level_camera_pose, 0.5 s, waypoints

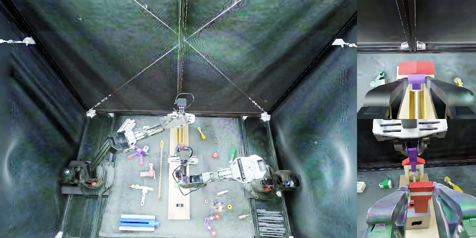R 45 1026 351, 1 26 96, 100 2 -1, 31. L 34 1076 539, 1 86 50, 100 0 -1, 26. Camera 1216, 2 89 45, 100 -2 0
R511756338501526596600502499031 L509769385501586550600500499026

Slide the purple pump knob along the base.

R510757341502526597600501498000 L509769386501586551600500498000
